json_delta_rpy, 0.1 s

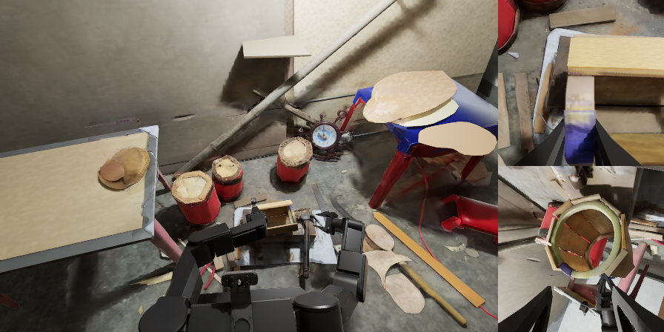R 487 -377 287, 50 73 -47, -86 35 -37, 54. L 519 -67 281, 50 4 -87, 11 -99 2, 24. Camera -94 -33 1430, 65 -1 -76, -5 -100 -3

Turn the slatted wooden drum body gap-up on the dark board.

{"right": {"grip": 0.55}, "left": {"position": {"x": 2.0, "y": -1.6, "z": -0.9}, "rotation": {"roll": -0.3, "pitch": 3.4, "yaw": 1.5}, "grip": 0.00}}
